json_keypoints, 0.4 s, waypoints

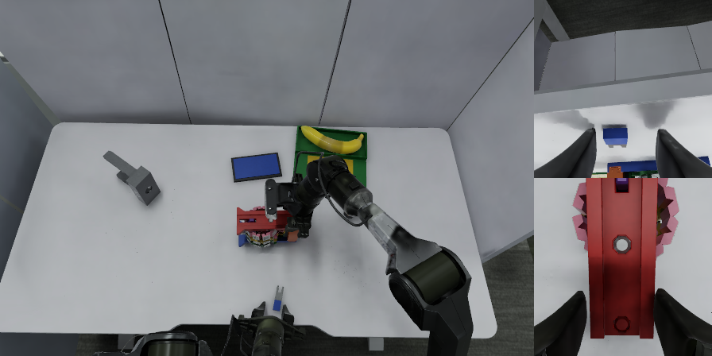R 349 -32 114, -4 25 -97, 100 8 -2, 46. L 157 -1 17, 65 -9 -76, 16 99 3, 42. Camera 17 27 952, 46 0 -89, 3 -100 2
{"right": {"points": [354.3, -61.5, 229.9, 316.4, -34.5, 114.5, 382.1, -29.2, 113.0]}, "left": {"points": [79.3, 9.4, 107.6, 162.2, 29.3, 17.7, 152.0, -31.6, 16.0]}}

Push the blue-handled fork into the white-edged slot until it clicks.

{"right": {"points": [352.2, -62.8, 214.4, 332.0, -38.2, 98.2, 351.9, -36.6, 96.9]}, "left": {"points": [83.6, 5.1, 103.8, 165.2, 20.2, 12.6, 155.9, -35.2, 12.4]}}
